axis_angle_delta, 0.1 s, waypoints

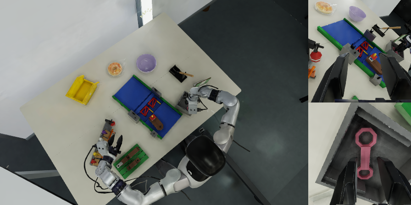R 271 -212 46, -2 3 -100, 63 78 1, 27. L 332 240 226, 55 -78 -29, -66 -62 41, 40. Camera 117 177 1215, 24 -18 -95, -61 -79 0

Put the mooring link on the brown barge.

right position: -0.1 -0.2 -0.7; rotation: -0.71 0.58 0.39 0.4; gripper: 0.3
left position: 0.0 0.1 0.1; rotation: -0.58 -0.51 -0.63 0.4; gripper: 4.0
